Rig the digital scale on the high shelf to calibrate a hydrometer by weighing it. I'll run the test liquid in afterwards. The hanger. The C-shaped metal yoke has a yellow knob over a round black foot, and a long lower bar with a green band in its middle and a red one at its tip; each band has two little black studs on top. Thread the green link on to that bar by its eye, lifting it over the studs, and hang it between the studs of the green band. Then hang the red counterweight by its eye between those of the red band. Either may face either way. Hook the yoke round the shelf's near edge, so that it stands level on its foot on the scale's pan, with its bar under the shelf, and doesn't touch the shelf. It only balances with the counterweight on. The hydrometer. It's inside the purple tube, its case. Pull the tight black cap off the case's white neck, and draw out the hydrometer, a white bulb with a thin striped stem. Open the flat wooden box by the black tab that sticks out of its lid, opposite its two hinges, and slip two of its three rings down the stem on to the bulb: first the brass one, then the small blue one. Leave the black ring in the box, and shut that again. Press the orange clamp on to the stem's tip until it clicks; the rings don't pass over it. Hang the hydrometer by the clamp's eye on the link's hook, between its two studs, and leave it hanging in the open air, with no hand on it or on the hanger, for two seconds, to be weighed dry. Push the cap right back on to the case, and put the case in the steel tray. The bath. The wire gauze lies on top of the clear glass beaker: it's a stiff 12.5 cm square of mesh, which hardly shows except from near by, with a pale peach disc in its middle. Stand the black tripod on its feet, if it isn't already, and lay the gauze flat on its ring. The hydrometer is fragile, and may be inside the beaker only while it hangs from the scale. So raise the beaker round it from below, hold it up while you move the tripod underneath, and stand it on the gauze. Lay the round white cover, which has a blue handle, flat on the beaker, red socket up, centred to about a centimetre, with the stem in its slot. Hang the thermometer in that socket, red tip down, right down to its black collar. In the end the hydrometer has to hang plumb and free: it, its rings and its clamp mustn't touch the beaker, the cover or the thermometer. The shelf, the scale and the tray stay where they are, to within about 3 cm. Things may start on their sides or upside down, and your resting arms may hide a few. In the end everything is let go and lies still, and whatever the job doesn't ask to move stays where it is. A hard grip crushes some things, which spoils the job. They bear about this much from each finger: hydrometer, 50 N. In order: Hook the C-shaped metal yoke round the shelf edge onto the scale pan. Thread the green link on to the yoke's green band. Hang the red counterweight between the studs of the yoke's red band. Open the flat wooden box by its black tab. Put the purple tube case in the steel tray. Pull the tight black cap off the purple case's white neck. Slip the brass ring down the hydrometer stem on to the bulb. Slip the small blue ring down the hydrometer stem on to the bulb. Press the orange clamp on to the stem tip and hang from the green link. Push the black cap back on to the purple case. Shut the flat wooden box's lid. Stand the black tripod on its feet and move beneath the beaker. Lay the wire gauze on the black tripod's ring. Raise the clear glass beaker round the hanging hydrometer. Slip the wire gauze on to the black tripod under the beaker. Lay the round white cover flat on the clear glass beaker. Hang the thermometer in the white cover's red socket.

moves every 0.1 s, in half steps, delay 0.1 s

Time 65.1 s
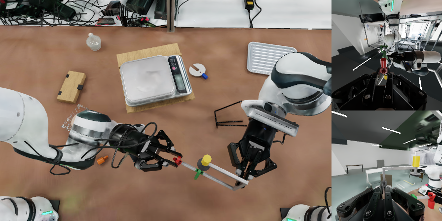C566 R550652266454500411411500546008e638586247 L513665285584465458545500589026e394593277

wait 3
L500504503
L500506503
L498508501
L500510500
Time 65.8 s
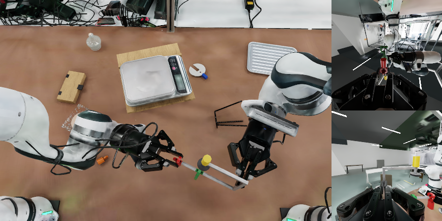C566 R550652266454500411411500546008e638586247 L514665285584465458545500590026e395593277

L500508500
L499504498
L499502498
hold
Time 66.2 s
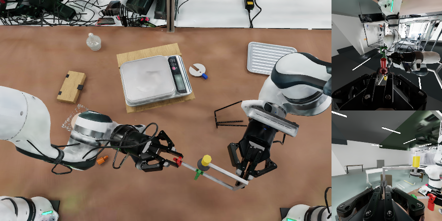C566 R550652266454500411411500546008e638586247 L514666285584465459544500590026e395594278

hold
L499500498501502502517
L499500498501502502517
L499500498501502502517
L499500498501502502512
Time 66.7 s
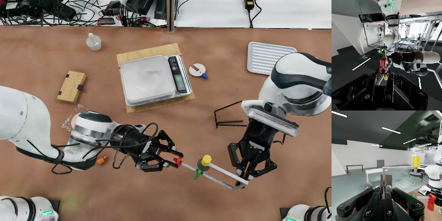C566 R550652266454500411411500546008e638586247 L514666286584465459544500590037e395594278

hold
L496502498
L496502498
L495502497
L495502497
L495502497
L495502497
L492504499
L486506502
L469512510
L456516519
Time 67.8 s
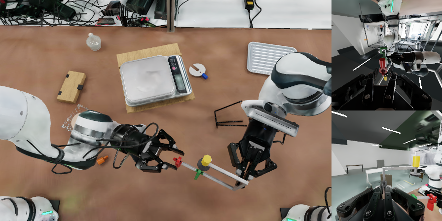C566 R550652266454500411411500546008e638586247 L514666285584465458544500590043e395594278

L432524531
L413528537500502497500
L422522529
L417522526505506493500
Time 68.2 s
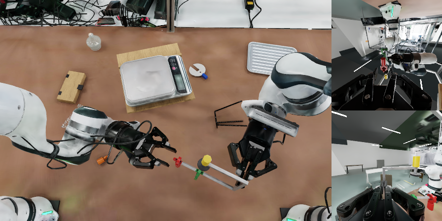C566 R550652266454500411411500546008e638586247 L507670289584468456546499589043e393594280

L412524517510510494500
L415520515513512494500
L409520517518514493500
L407520514523518493500
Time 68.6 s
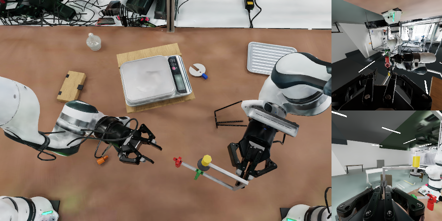C566 R550652266454500411411500546008e638586247 L496675292582471450550494586043e391595283

L418516512522518492500
L416516516525520492500
L415518517526522491500
L425514517522520492500
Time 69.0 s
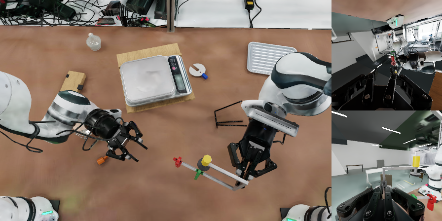C566 R550652266454500411411500546008e638586247 L484680293576479439558482579043e388595285

L422516522523520491500
L416520525526522491500
L426516521522520492500
L424516528523522491500
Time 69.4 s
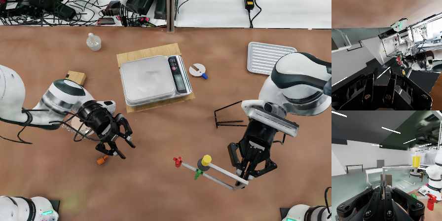C566 R550652266454500411411500546008e638586247 L473684296569489429566470569043e386596287

L419518532526524491500
L433514526521520490500
L429514534523522491500
L425518538525524489500
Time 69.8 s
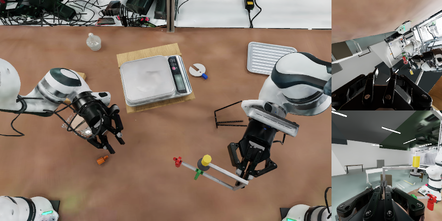C566 R550652266454500411411500546008e638586247 L464688300561500421572459556043e384597289

L437512530521522490500
L433514539521522490500
L427518544523526491500
L438514535519522492500
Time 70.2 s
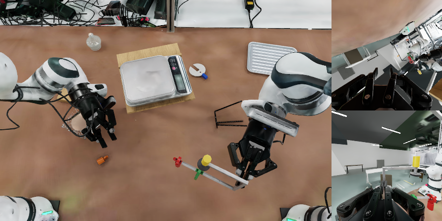C566 R550652266454500411411500546008e638586247 L455691305553511416576451541043e384598291

R498500501 L435514545521524490500
R496500501500502500493 L432518550523526491500
R496500501 L443514538518522493500
R483500501498508501493 L441516548519524492500
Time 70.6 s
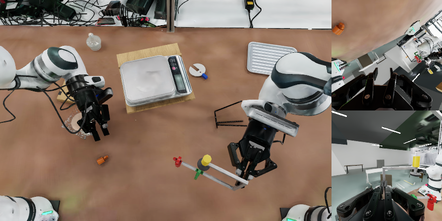C566 R550652266454500411411500546008e638586247 L447695312543523413579444524043e383599293

R471498503498514501493 L436520552522528492500
R472496501498514501493 L446514541518524493500
R456494498496522501493 L445516552520526493500
R444494496496528501493 L441522558523528493500
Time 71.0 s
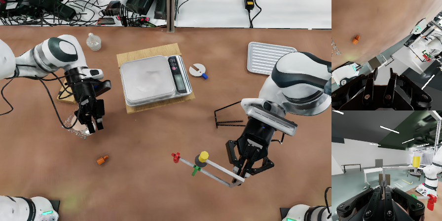C566 R548653267451501413413499549008e638586247 L441698318534533412580440509043e384600295

R451494492494524500493 L451518544516522494500
R453494488495526497493 L455520549516522494500
R454492489495526497493 L456522548516522494500
R453494491495528497493 L456524548517524496500
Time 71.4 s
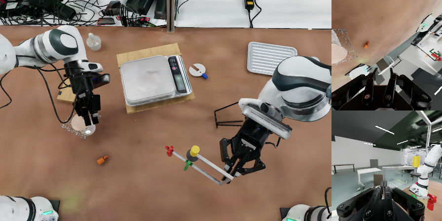C566 R541653269442501419419498558008e639586244 L435701326524544413578439491043e384602297

R467494489495520497493 L466518534512518495500
R471496488493518498493 L472516529510516497500
R474494491493516498493 L475516524509516498500
R474496494493516498493 L476516521509516498500
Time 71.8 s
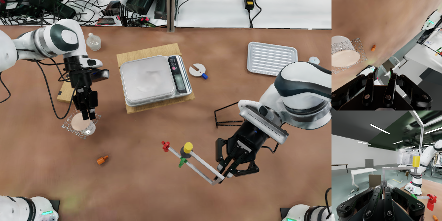C566 R536652269435501424424497565008e641586241 L431704332518551416576439479043e384603299

R475496492493516498493 L479512518506514498500
R477496491493514498493 L480512517504512499500
R479496491493514498493 L480512517504512499500
R479496491493514498493 L480512517504512499500
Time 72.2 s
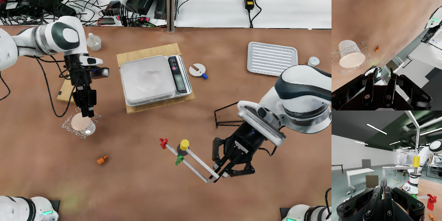C566 R533652269431501427427497569008e641586239 L429705335514555417574439473043e384604300

R479496491493514498493 L480512514504512499500
R484496490493510498493 L484508509503510500500
R491496489495508497493 L487506503500508500500
R492494491495506497493 L489504499
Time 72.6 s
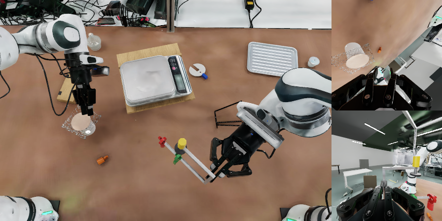C566 R531652269429501430430497571008e642586238 L428706338512557419573440468043e385604300

R494494492493506498493 L489504499
R494496492493506498493 L489504499
R492496491493506498493 L489504499
R492496491493506498493 L487504498
R492496491493506498493 L487504498
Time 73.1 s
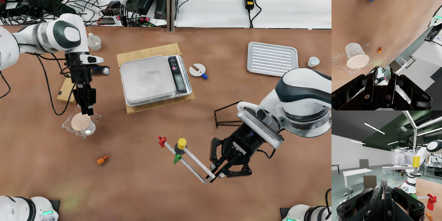C566 R531652269429501430430497571008e642586238 L428706338511558419573440467043e385604300

R495496491493506498493 L490504498
R495496491493506498493 L490502498
R495498491496506498493 L492500497
R496498493496504498493 L492500497
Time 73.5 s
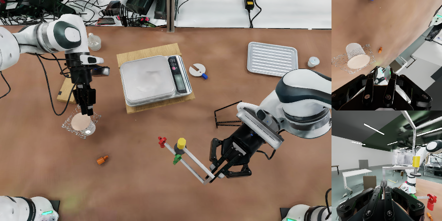C566 R531652269428500431431498572008e642586237 L427707338510558419573440467043e385605300

R496496493 L492500497
R496496493 L492500497
R496496495 L492500497
R496498495 L493498498
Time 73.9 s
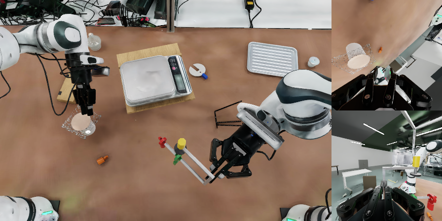C566 R531652269428500431431498572008e642586237 L427707338510558419573440467043e385605301

R496498495 L495498497
R496498495 L496496498
R496498495 L496494498
R496498495 L496494498
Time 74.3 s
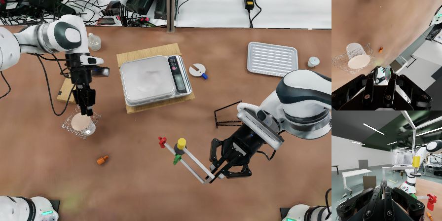C566 R531652269428500431431498572008e642586237 L427707338510557419573440466043e385605301

R498498494 L496494498
R499498496 L496494498
R499498496 L497494497
L499496498
